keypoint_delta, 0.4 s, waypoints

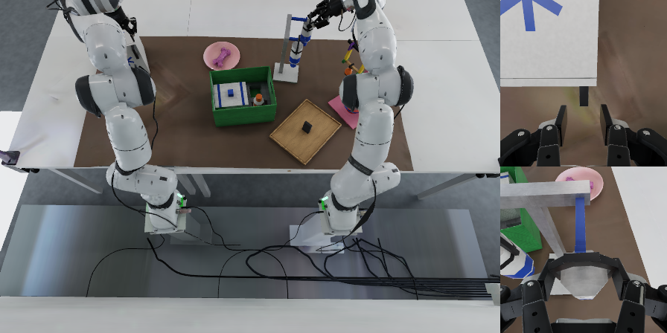R 275 906 1046, -73 67 10, 16 3 99, 62. L -538 936 963, 1 100 0, 95 -1 31, 38. Camera 1193, 1 93 36, 100 -1 0

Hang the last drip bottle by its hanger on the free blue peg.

R484502502505499536491497458 L501500501495500498504500500
